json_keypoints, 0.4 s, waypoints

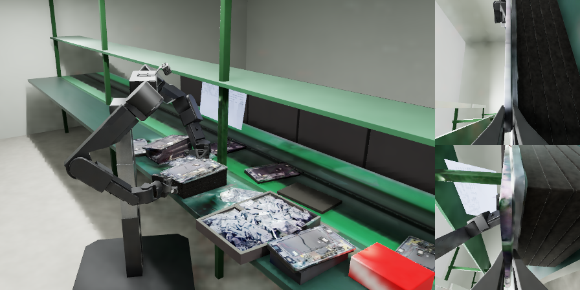R 96 -126 87, 63 78 3, 6 -1 -100, 8. L 250 87 93, -29 -96 0, 5 -2 -100, 8. Camera 95 -1756 842, 13 93 -34, 99 -13 0
{"right": {"points": [21.1, -219.7, 83.5, 95.7, -126.3, 100.9, 97.3, -126.6, 73.1]}, "left": {"points": [284.4, 202.5, 92.9, 250.9, 87.2, 79.2, 249.4, 87.7, 107.0]}}

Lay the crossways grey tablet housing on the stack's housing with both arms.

{"right": {"points": [22.8, -220.6, 82.1, 97.7, -127.2, 94.7, 98.8, -127.6, 74.7]}, "left": {"points": [285.6, 203.8, 91.8, 253.1, 88.3, 81.1, 252.2, 88.4, 101.1]}}
